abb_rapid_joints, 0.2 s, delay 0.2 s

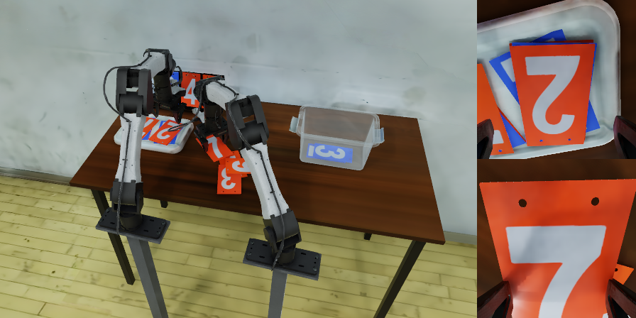R joints 41 139 126 -75 0 -6, 361 83 57, 3 2 -100, 73 -68 1, 73. L joints 8 133 121 -79 0 19, 443 293 81, -1 0 -100, -19 -98 0, 96. Camera -619 -273 943, 71 19 -68, 26 -97 0
T_ROB_R: MoveAbsJ [41.2,138.6,125.7,-75.4,0.3,-6.2], vmax, fine, tool0;
T_ROB_R: g_MoveTo 73.0;
T_ROB_L: MoveAbsJ [8.1,132.7,121.0,-79.1,0.2,19.0], vmax, fine, tool0;
T_ROB_L: g_MoveTo 96.4;

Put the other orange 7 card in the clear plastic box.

T_ROB_R: MoveAbsJ [34.8,129.7,118.3,-75.4,0.9,-19.6], vmax, fine, tool0;
T_ROB_R: g_MoveTo 70.2;
T_ROB_L: g_MoveTo 96.8;
